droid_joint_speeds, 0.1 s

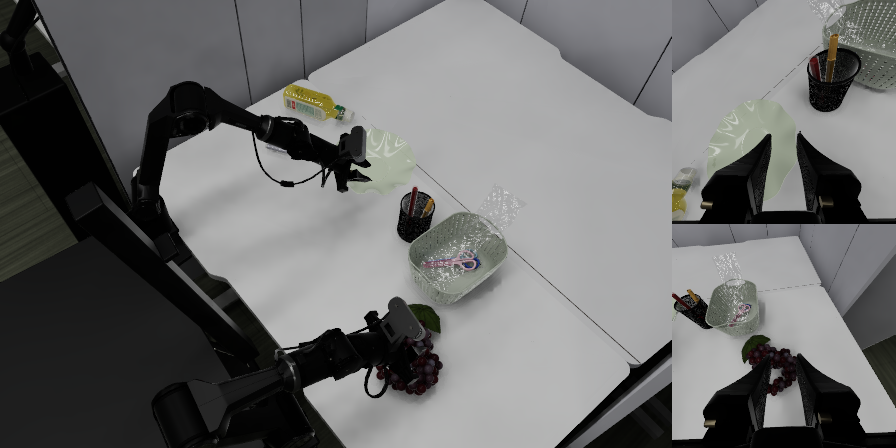R joints -3 53 -27 -2 22 2, 264 -329 219, 76 -6 -65, -10 -100 -2, 31. L joints -23 113 -70 3 3 20, 479 112 127, 68 -28 -68, -59 -76 -28, 32. Camera -105 -611 1259, 32 46 -83, 82 -57 0

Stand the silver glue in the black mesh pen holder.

[0.00, 0.00, 0.00, 0.00, 0.00, 0.00, 0.68, 0.15, -0.02, -0.10, 0.00, 0.48, 0.23, 0.68]
